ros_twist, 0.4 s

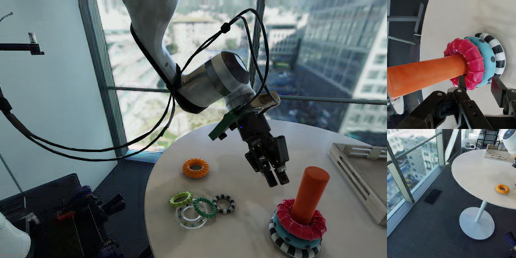R 570 -287 110, -18 -74 -64, 16 63 -76, 38. Camera 203 -437 432, 54 70 -47, 79 -61 0

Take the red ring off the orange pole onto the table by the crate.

twist: {linear: {x: -0.012, y: -0.044, z: -0.048}, angular: {x: 0.01, y: 0.00, z: 0.00}}
gripper: {position: 0.037}
